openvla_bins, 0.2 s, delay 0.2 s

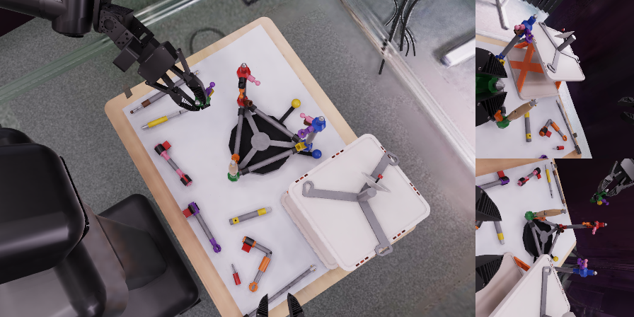R 80 283 784, -3 -74 67, 100 -4 1, 39. L -86 -124 871, 68 66 32, -73 59 34, 17. Camera 1102, 0 -25 -97

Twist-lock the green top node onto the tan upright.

128 128 128 128 128 128 108 138 142 124 106 120 113 0
